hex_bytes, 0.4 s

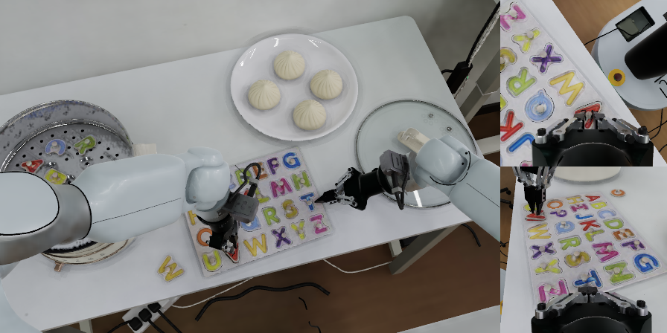R 153 1057 399, -72 70 -1, -3 -1 100, 0. L -37 1046 286, 14 98 -15, -34 -9 -94, 8. Camera 1071, 0 91 42, 100 0 0

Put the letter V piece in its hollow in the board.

800800800800800800FFF8007F780183880A80BFFF
